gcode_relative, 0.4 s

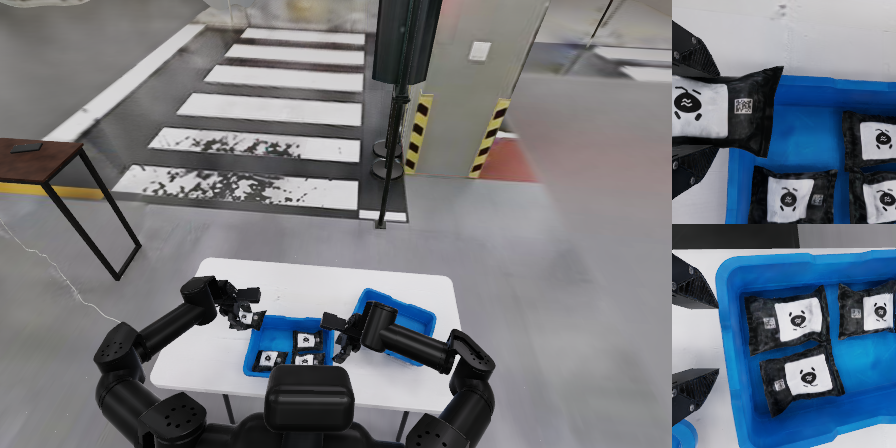R 400 -45 118, 3 34 -94, 100 -10 0, 58. L 488 309 115, 8 -23 -97, -100 -6 -7, 60. Camera -104 -53 1293, 69 4 -72, 8 -100 3

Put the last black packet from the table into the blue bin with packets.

T1 G91 G1 X0.0 Y0.0 Z0.0 A0.0 B0.0 C0.0 S56.7
T2 G91 G1 X-16.0 Y-53.5 Z-0.4 A-1.9 B-0.1 C0.1 S39.5
